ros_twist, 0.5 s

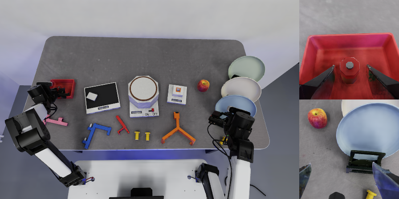R 242 -379 210, 67 -25 -70, -35 -94 0, 83. L 471 472 37, 78 -1 -63, -1 -100 1, 42. Camera -1 -6 942, 41 -4 -91, -2 -100 3

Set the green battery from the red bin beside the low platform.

right_twist: {linear: {x: 0.000, y: 0.000, z: 0.000}, angular: {x: 0.00, y: 0.00, z: 0.00}}
right_gripper: {position: 0.085}
left_twist: {linear: {x: 0.000, y: 0.000, z: 0.001}, angular: {x: 0.00, y: 0.00, z: 0.01}}
left_gripper: {position: 0.000}
